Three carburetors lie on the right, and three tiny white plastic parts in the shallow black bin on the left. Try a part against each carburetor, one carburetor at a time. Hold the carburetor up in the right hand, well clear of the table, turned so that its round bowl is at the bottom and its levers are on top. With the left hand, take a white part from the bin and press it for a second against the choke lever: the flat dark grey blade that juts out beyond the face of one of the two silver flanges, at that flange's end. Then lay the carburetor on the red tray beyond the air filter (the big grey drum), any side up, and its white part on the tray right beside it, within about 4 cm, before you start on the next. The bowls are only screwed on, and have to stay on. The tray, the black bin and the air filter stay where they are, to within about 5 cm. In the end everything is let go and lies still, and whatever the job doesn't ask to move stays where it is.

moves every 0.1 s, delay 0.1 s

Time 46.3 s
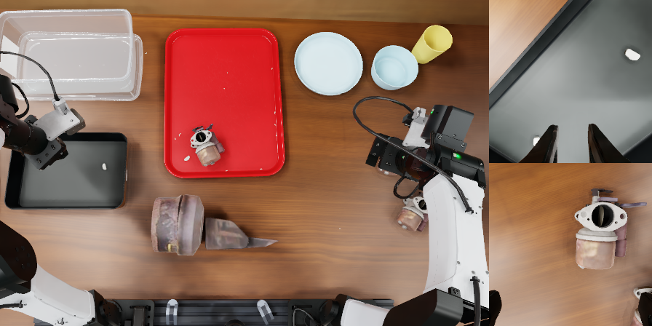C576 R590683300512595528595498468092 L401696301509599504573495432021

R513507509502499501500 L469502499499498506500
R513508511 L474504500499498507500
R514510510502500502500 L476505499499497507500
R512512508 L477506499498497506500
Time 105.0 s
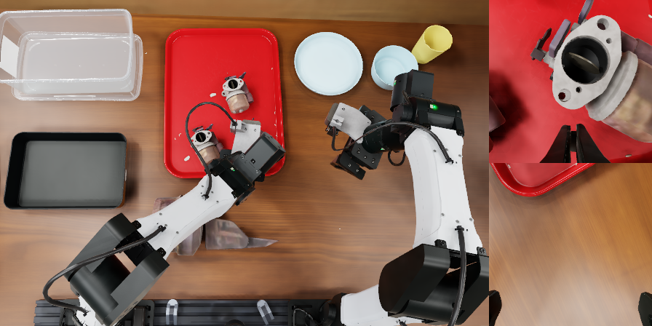C576 R560680305469595510544505589092 L506705306506587549600498491006

R505491504504500499500 L492517495497500504495
R503494502 L495510498
R501496500 L497503500
R501498500 L498501500
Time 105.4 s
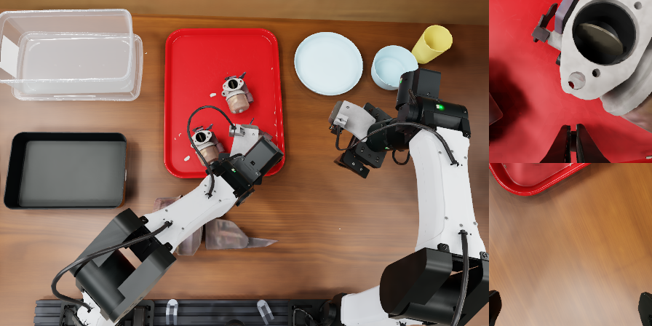C576 R561678306470594513544502590092 L505710304503589546600501492006

L498500500
hold
hold
hold
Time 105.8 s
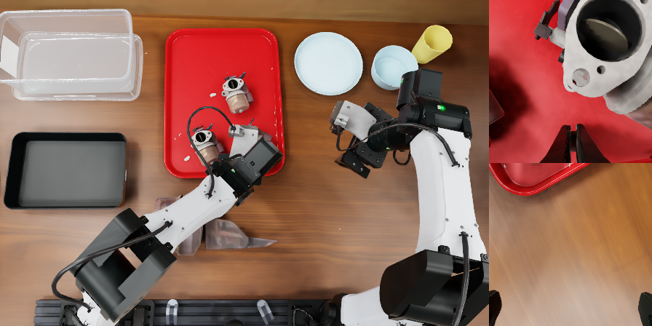C576 R561678306470594514544501590092 L504710304503589546600501492006

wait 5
R501497499501503501500 L499500503
R501494498502506502500 L498501505
R501492497503509503500 L499503504
R500494496503511504500 L500505502
R499499493501512505500 L502505500500501500516
R499501492499512506500 L501506499499501500516
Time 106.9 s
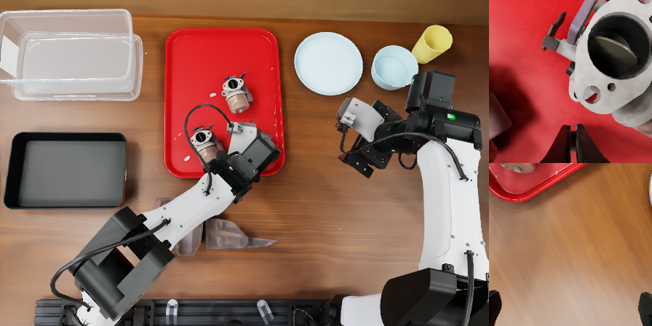C576 R562673306471593523550495586092 L504710306503588547600501492008

R499501492499512506500 L500494495499501501512
R499500494500513506500 L500481493
R498501494500512506500 L500466491
R498502493499511506500 L506449494502500497500
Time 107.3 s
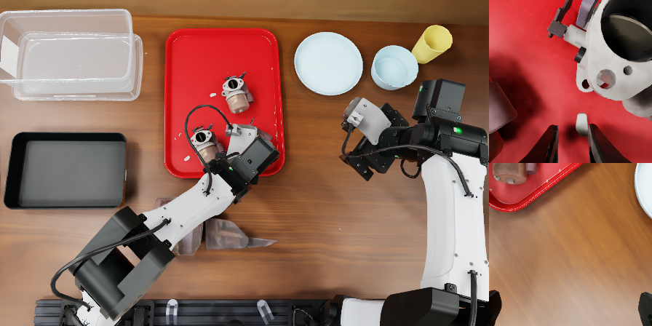C576 R563670306470591530560493580092 L501711303500590544600505492022

R498503493498510505500 L511437499505500494500
R498504494498509505500 L512431502508501493500
R499503495499509505500 L510432500508502493500
R499504494499509505500 L508435497507503494500
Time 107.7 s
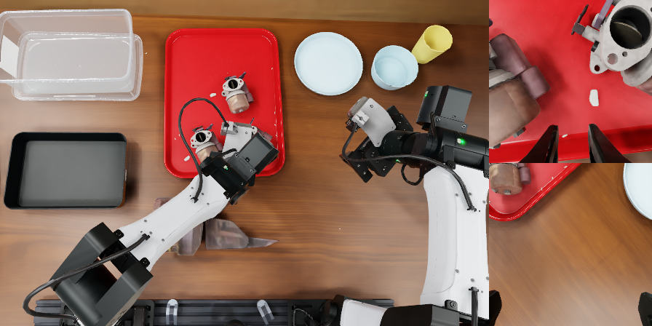C576 R563668305470589535566493575092 L499699301498590543599506491022

R499504494499509505500 L498441498507504494500
R498504494499509505500 L489446499508505494500
R499504495499509505500 L481453498506506495500
R499504495499509505500 L468467495504506497500
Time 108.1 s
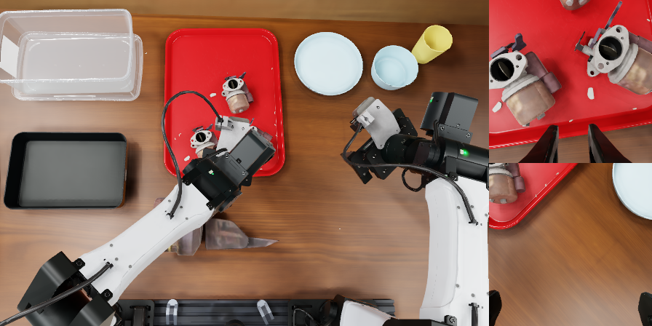C576 R564666304471587540572492569092 L496684300503587548599502489022

R499505495499509505500 L463479494502506498500
R499505494498509505500 L464485494501507498500
R499505494498509505500 L466483496502508497500
R499505495499509505500 L467482496502508496500
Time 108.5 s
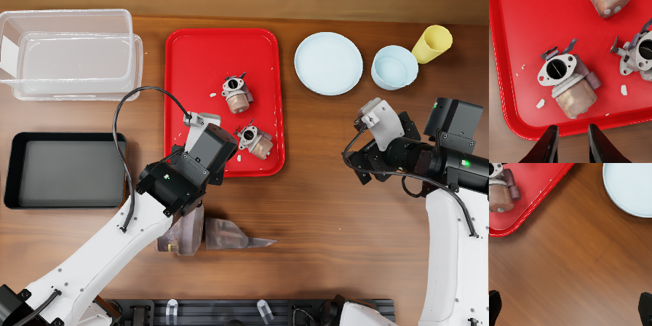C576 R564664304472585545577492563092 L482679300504586550599503487022

R499505495499509505500 L468482495503509496500
R499505495498509505500 L469482495503509496500
R500505495498509505500 L468483495503509497500
R500506495499509505500 L469484495503510497500
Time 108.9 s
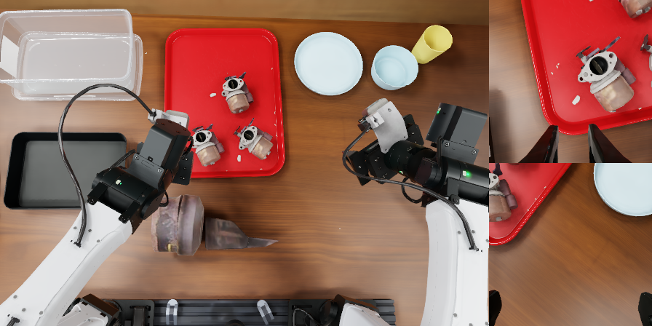C576 R564661303473583549581492557092 L468675300506585552599502485022

R500506495499509505500 L469485495503510497500
R500506495499509505500 L470485495503511497500
R501506496498509505500 L472485495503511496500
R501507495498509505500 L472485494503511496500
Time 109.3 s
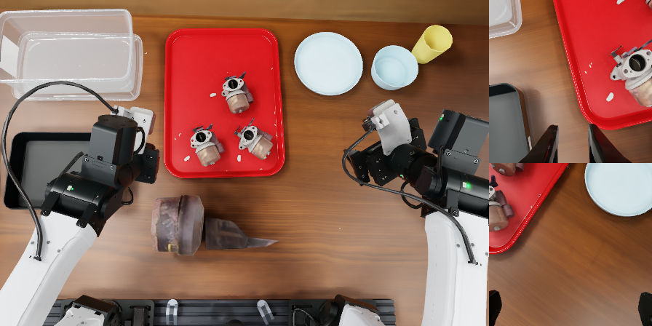C576 R565659303475580554586492551092 L453672300508584554598502482022

R501506496499510505500 L472486493503512496500
R501507496499509505500 L478487493503512497500
R502506496499510505500 L480487494503512497500
R502507495498510505500 L483486495503512496500
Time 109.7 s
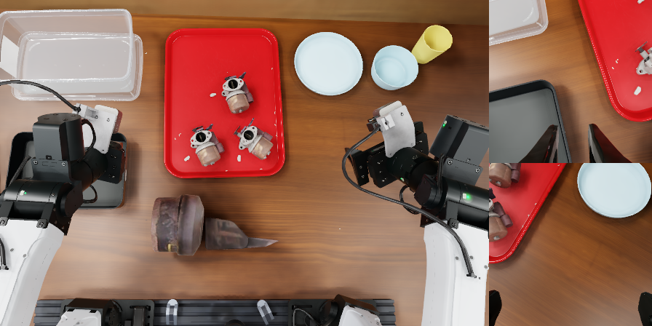C576 R565657302476578558589493546092 L440670300510583555598502479022

R502508495497509504500 L487484497504511496500
R503508496498510504500 L492481500506511496500
R504509497498510503500 L495480502507511496500
R504510497498509503500 L495479504507510497500
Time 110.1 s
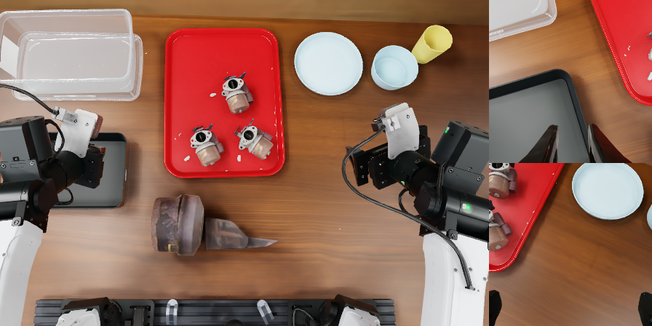C576 R565655301478575562592495539092 L431671298515584553596500473022

R503511497497508503500 L499479505507509497500
R503511497497508503500 L500479506507508497500
R504510497497508502500 L500480506507507497500
R504509497498508502500 L500481506506507497500
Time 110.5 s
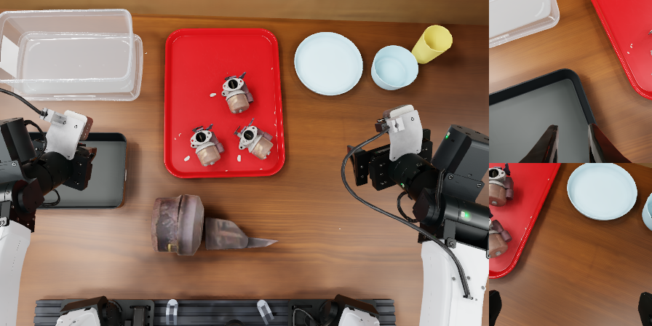C576 R565654301480573565594497533092 L428670297518582554595500469022

R504510498498508502500 L500481506506507496500
R504510497498510503500 L500481506506508496500
R504509497498512504500 L501482506507509496500
R503510497498510503500 L504482506507508497500
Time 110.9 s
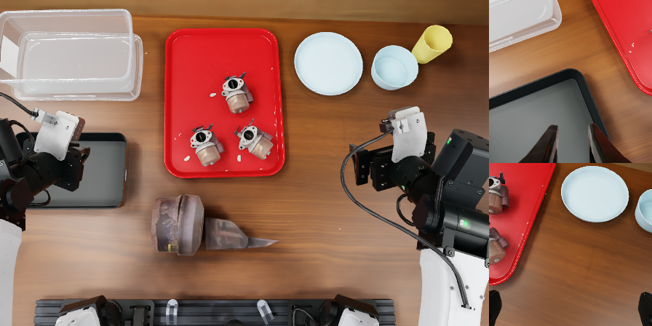C576 R566652301483571568596498527092 L425669297520581555594500466022

R502512498497507502500 L506483506506506497500
R502515499496505502500 L507483506505505497500
R502516499495503501500 L506484506505504497500
R501515500495503501500 L506484506504503497500
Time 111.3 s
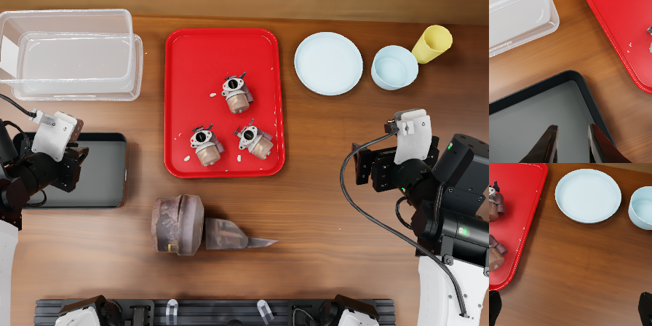C576 R567651300485570570598499522092 L425668297522580555593500462022

R501515500496502501500 L506484506504503497500
R501514500496502501500 L505487505503502497500
R500511500497501500500 L504493503502502498500
R500506501 L503497501
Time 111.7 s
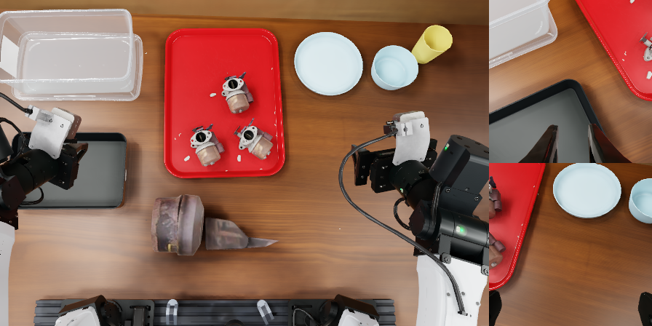C576 R567653300486572568598500520092 L426665299525578558592500460022

R499504501
R499502501
hold
hold
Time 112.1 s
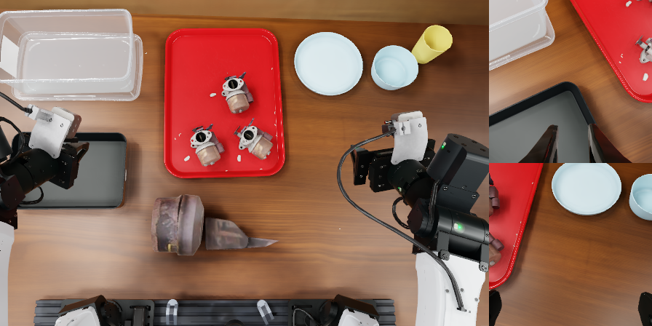C576 R567655300487573568598500519092 L426664299526577558591499460022

hold
hold
hold
hold
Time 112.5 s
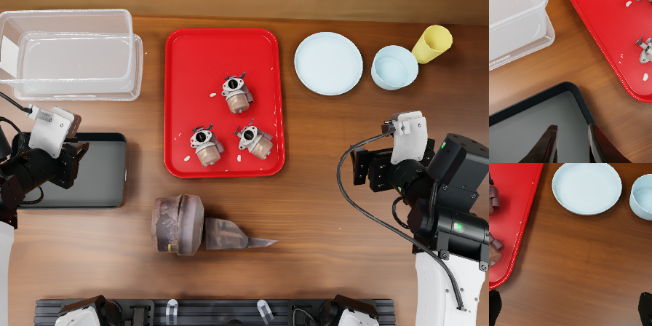C576 R567655300487573568598500519092 L426664299526577558591499460022

hold
hold
hold
hold
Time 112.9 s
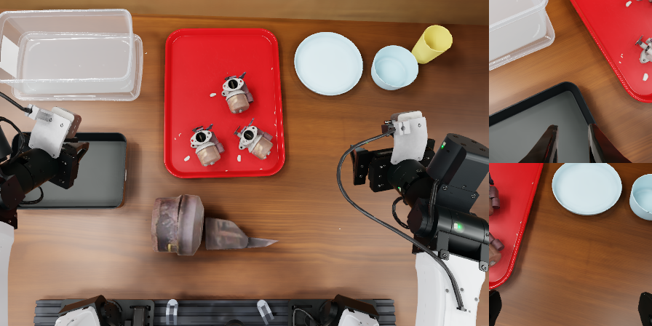C576 R567655300487573568598500519092 L426664299526577558591499460022

hold
hold
hold
hold
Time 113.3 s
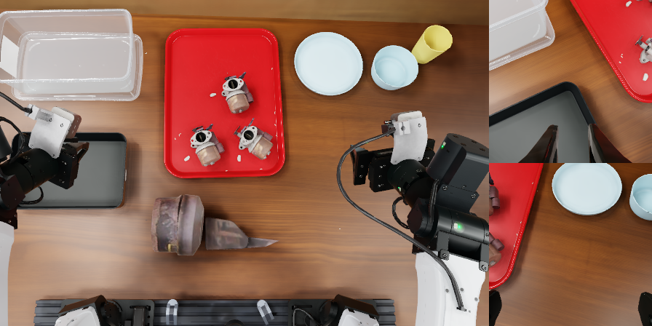C576 R567655300487573568598500519092 L426664299526577558591499460022

done
